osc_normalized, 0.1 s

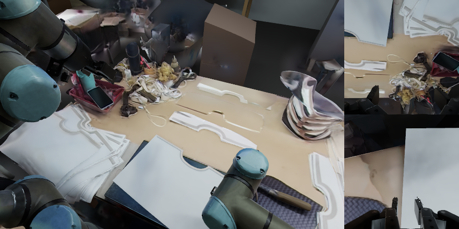R 277 -175 88, 0 0 -100, 23 97 0, 29. L 375 304 437, 52 0 -86, 0 100 1, 87. Camera -27 -107 816, 64 28 -72, 40 -92 0

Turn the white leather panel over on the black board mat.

[0.001, -0.005, -0.021, 0.000, -0.004, 0.001, 0.32, 0.000, 0.000, 0.000, 0.000, 0.000, 0.000, -0.99]
